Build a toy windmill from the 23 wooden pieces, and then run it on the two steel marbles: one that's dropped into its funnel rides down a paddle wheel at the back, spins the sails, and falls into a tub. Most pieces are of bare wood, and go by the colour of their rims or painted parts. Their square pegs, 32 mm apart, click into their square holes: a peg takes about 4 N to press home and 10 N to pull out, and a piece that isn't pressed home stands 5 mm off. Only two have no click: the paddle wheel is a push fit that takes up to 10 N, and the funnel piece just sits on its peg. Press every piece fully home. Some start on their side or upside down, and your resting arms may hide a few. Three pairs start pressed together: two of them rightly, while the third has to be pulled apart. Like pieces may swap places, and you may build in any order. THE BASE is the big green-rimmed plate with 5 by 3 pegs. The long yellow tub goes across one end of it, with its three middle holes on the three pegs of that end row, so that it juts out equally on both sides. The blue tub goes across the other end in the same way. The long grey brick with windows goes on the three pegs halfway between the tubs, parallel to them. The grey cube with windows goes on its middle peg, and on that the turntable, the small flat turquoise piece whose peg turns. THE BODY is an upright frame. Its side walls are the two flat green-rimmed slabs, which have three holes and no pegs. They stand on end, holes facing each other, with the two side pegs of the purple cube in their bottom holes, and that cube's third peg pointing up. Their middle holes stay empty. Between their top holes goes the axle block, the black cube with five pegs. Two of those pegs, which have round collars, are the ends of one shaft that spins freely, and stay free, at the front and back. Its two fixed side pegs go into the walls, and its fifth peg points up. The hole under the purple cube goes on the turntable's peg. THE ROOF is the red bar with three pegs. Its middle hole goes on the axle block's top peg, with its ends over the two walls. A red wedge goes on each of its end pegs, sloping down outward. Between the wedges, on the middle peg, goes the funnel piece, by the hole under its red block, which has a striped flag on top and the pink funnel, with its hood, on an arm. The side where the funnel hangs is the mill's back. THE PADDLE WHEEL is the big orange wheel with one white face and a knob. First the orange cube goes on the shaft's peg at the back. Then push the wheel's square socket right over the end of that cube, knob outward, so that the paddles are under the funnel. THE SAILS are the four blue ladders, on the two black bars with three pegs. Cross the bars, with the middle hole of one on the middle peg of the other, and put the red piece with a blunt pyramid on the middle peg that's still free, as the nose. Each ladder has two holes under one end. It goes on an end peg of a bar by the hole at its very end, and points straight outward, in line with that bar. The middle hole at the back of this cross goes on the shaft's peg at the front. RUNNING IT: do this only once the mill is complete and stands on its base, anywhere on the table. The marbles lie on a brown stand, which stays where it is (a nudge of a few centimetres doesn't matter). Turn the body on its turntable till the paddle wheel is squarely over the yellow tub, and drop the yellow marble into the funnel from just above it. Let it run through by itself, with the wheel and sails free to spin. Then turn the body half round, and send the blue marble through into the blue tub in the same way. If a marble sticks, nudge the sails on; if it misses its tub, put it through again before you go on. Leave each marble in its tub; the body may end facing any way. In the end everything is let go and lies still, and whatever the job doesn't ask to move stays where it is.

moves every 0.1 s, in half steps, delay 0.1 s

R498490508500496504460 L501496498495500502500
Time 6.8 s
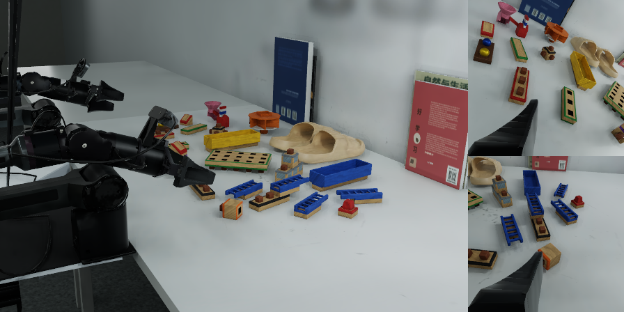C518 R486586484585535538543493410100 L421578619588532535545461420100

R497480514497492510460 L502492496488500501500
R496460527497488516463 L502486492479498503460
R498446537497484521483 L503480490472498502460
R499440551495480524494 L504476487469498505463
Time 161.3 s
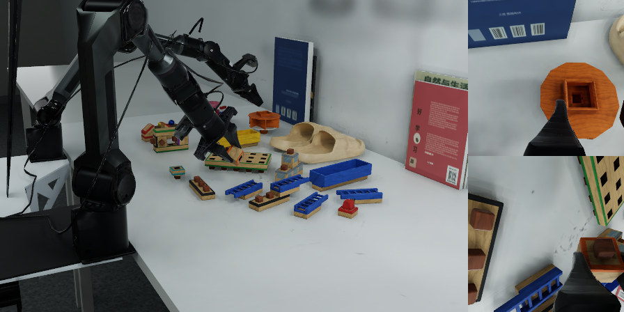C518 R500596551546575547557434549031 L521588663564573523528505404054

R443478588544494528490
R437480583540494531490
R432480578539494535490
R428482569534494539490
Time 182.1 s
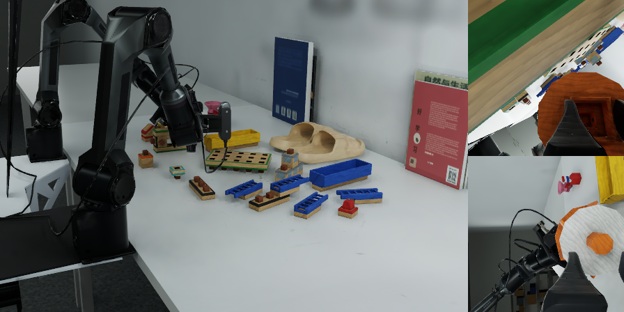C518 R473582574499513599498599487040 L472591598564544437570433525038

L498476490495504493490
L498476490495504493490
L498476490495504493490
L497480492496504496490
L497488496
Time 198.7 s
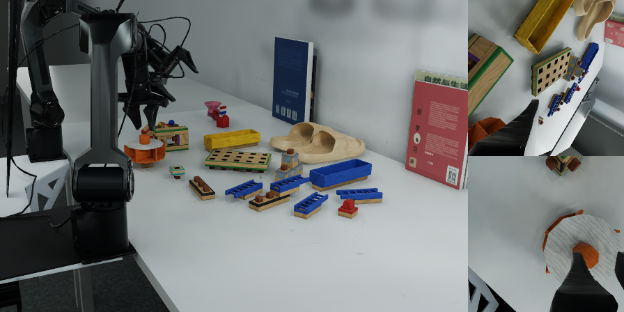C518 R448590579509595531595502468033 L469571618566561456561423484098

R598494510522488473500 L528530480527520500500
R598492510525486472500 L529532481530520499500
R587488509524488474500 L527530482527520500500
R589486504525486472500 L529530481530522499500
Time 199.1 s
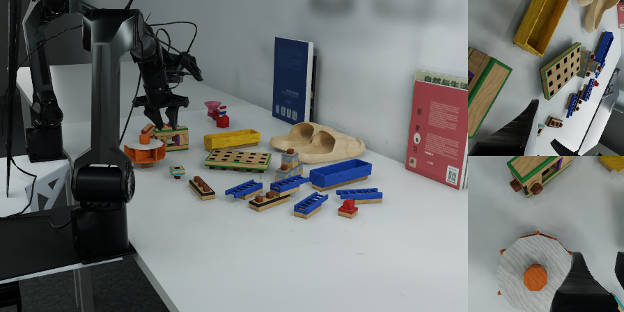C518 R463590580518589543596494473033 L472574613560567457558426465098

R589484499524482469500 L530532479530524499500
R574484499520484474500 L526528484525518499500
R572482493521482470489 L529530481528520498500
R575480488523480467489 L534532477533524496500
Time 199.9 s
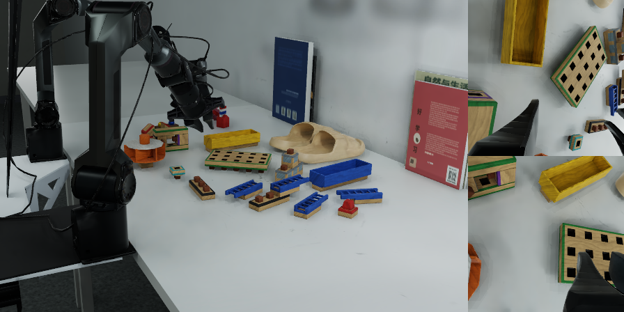C518 R487588576531567568594469489022 L481583603550579465539443428098

R533472460524470461500 L541532467539532493500
R521472457524468461500 L542530465538532492500
R506472452525468463500 L544530466538532492500
R496470449525468463500 L542530465538532492500
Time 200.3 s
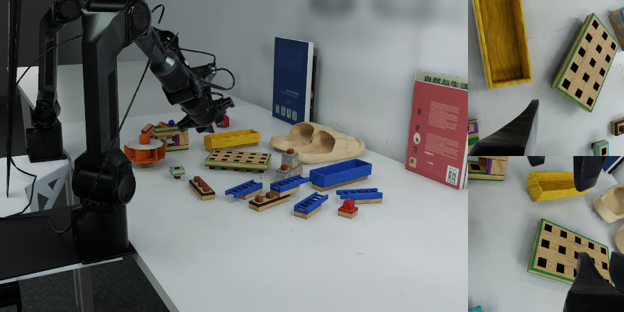C518 R492585569531554579589454497022 L485587597546584470524456413098

R481468444528468467500 L543530463538532492500
R471468441528468467500 L543528463538532490500
R465470449525472472500 L545528462538530490500
R464470455523476476500 L545528462538530490500
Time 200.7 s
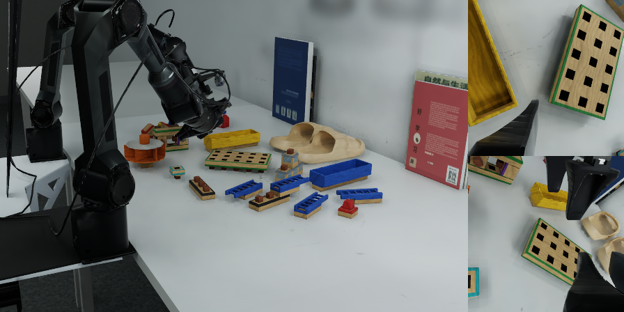C518 R489581559523535591578438504022 L491592590544588480502477403098

R471474468518484482500 L546528460537530489500
R478480478512488488500 L545526462532526489500
R487486487506492492500 L537520469522520491500
R493490492504496496500 L535518475515514492500
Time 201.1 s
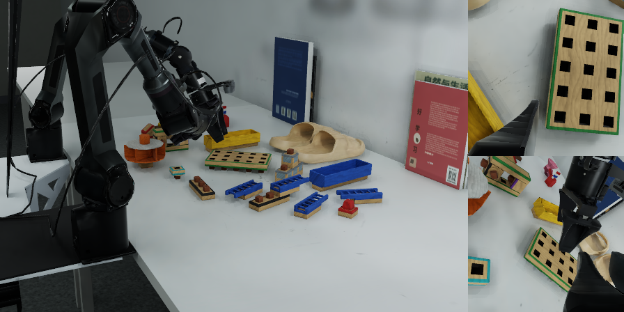C518 R485578556519527594574433505022 L496597585543589488486494401098

R496494496 L531518477511510492500
R499496497 L530516479509508491500
R501496498 L527514482508506493500
R501496498 L523510485505504494500
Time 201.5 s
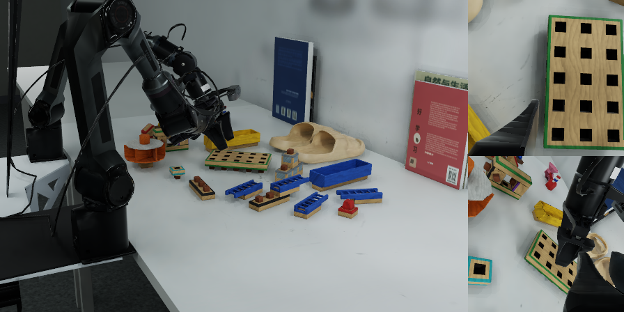C518 R484578555518526595573432505022 L499600582544589491479501402098

L522510486503502495500
L521512488
L521514490
L519514489
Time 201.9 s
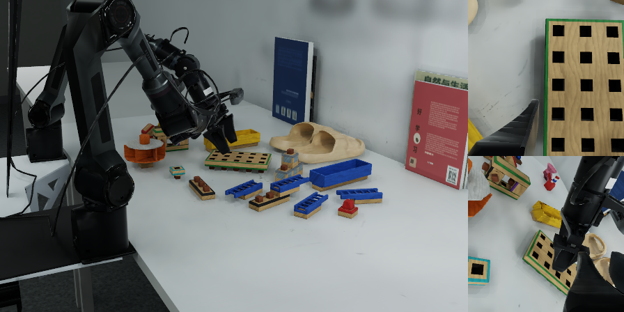C518 R484577555518525595573432505022 L501602581544589493477503403098

L516508490
L514504489498500495500
L513500491498500495500
L513500491498500495500
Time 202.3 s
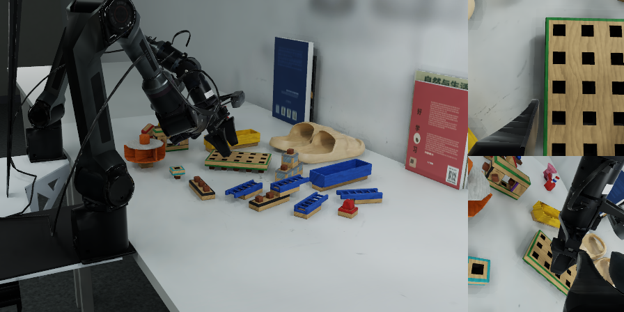C518 R484577555518525595573431505022 L501603581545589493477503403098

L513500491
L512500493
L508500493
L505500494
L502500496
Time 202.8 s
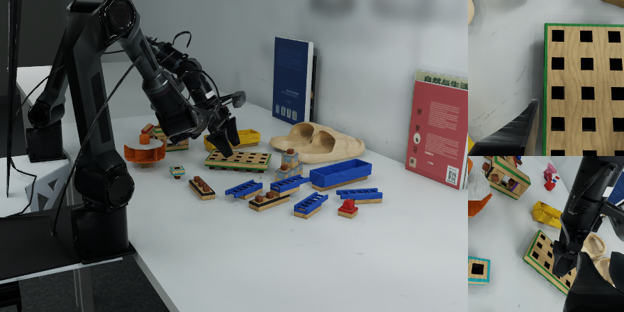C518 R484577555518525595573431505022 L502603580546588492477504403098

hold
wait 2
L504508497
L508514497
L511518496
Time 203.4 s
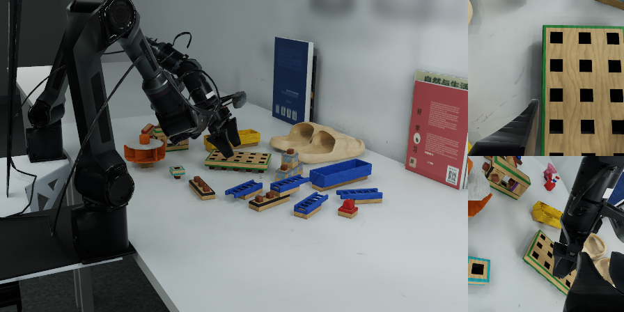C518 R484577555518525595573431505022 L503604580546588492477503403098

L510516498
L513514497
L513514497
L510512498
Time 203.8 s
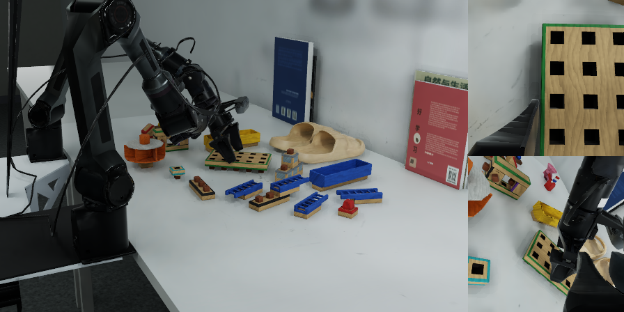C518 R484577555518525595573431505022 L505607579546588492477503403098

L508512497
L508512497
L508508497
L507508499
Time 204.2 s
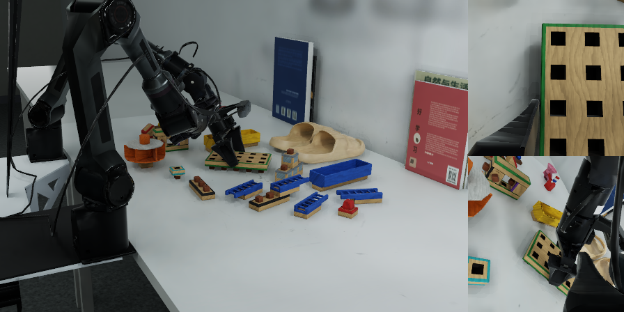C518 R484577555518525595573431505022 L506609579546588492477503403098

L507506499
L505504498
hold
hold
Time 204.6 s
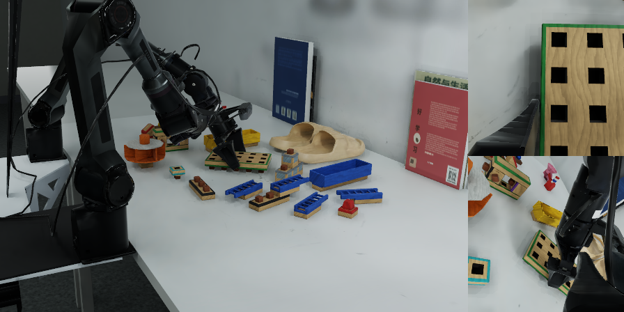C518 R484577555518525595573431505022 L507611579546588492477503403098

hold
hold
L500498500500500500460
L500500500500500500460
L500500500500500500460
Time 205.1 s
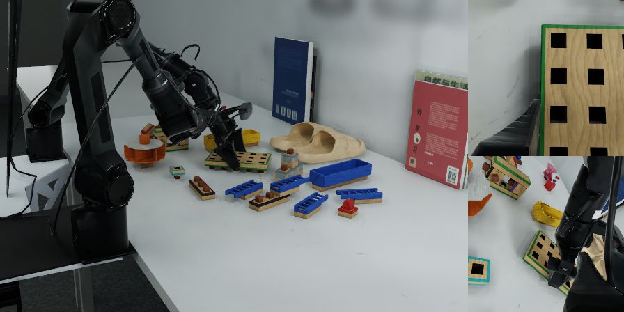C518 R484577555518525595573431505022 L507610579546588492477503403095

L500500500500500500460
L500500500500500500460
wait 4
R502512510 L496488503499498502490
R503524521 L496474504496496503490
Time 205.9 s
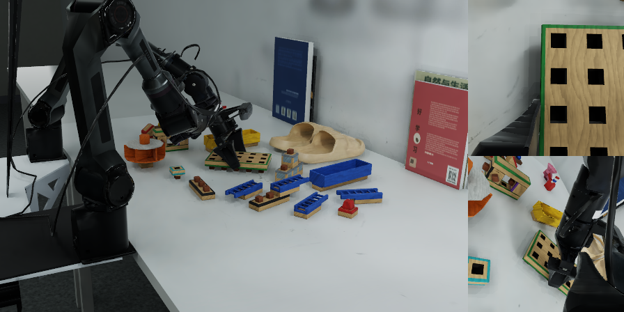C518 R484577555518525595573431505022 L507610579546588492477503403095

R506540532 L487470509490488506490
R510546538 L481468515484482510490
R512536535 L472462520475474514490
R510528529 L469458523471470519490
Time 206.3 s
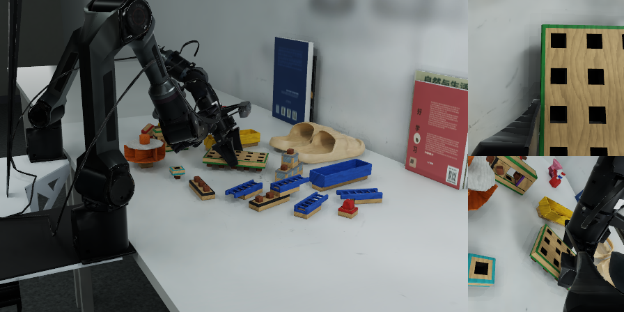C518 R485585559517527595572431506022 L504609580542590490484496401095

R508514520 L465454521468468520490
R506506514 L465452516465466521490
R506500510 L463450511463468520490
R505500509 L462448508462470519490
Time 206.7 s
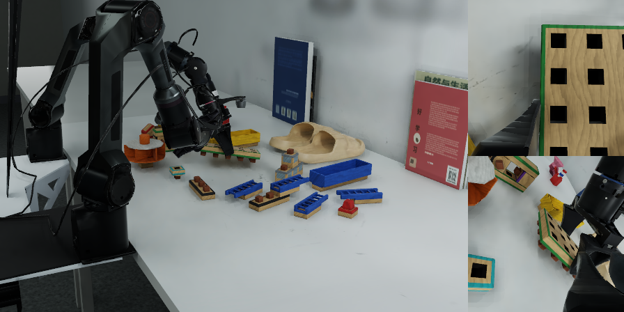C518 R485586561517526595572431506022 L499604582533593481504479402095

R505500509 L464446505462472519490
R503502508 L465446503460472518490
R504500506 L465448503459474520490
L469448505458474517490
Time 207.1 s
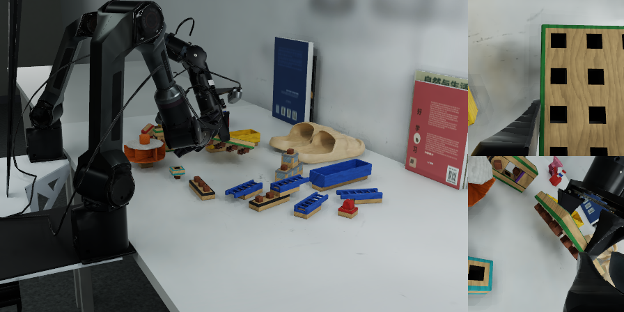C518 R486586562518526595572431505022 L494598583527591467523461411095

L475460514458476517490
L482472522456476516490
L482484509454476515490
L482492491454478513490
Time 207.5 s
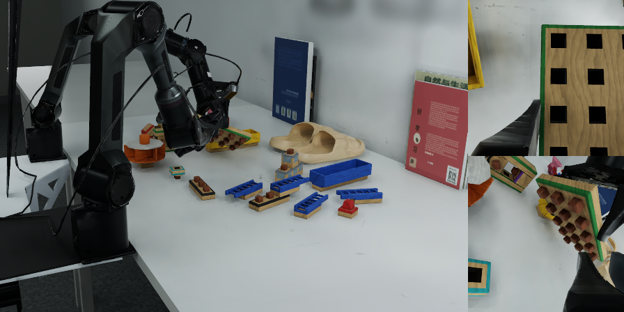C518 R486586562518526595572431505022 L492593587527584452540445427095

L478496472454480513490
L478494458452482512490
L480490454452480512490
L484486456455480509490
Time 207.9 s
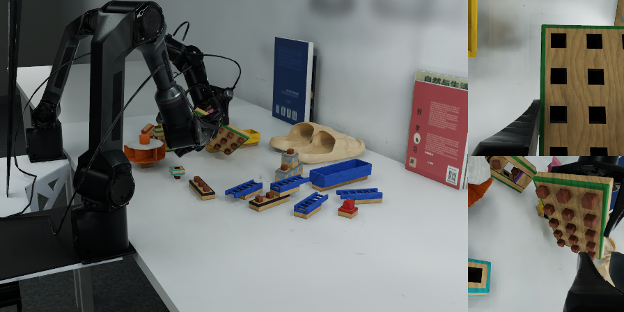C518 R486586562518525595572431505022 L489594581529572437553433448095

L487484471468486506490
L491480478471486504490
L494476481471484504490
L494476481471484504490
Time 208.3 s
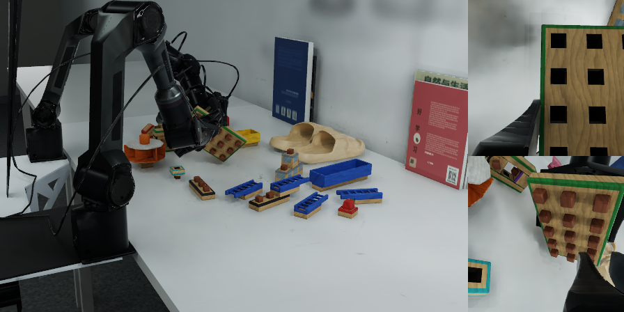C518 R486586562518525595572431505022 L488594577532563429561429465095

L495474482470480503490
L496472485470478503490
L497474487472480502490
L497474492475482501490
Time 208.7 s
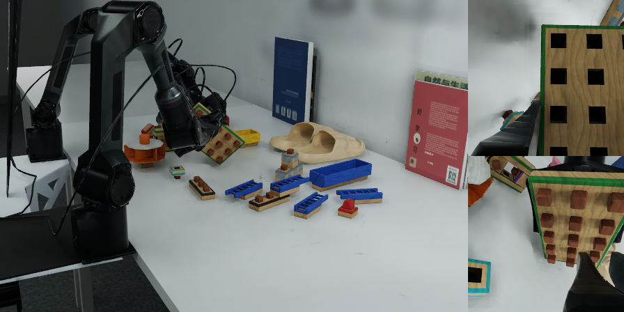C518 R486586562518525595572431505022 L487593574538553425567428483095

L499476493477482502490
L498478495479486501490
L499478497482488500490
L498478499488494496490
